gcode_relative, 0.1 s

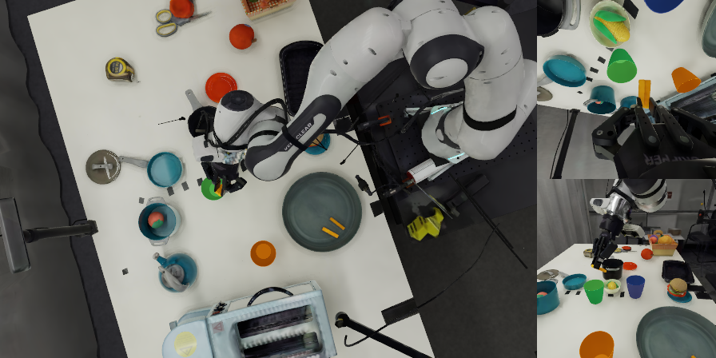R 691 -53 179, 36 43 -83, -63 77 12, 19. Camera 586 53 1369, -3 -8 -100, -95 32 0

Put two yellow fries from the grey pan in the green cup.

G91 G1 X2.0 Y-2.3 Z-15.2 A-0.3 B-1.5 C1.4 S0.0
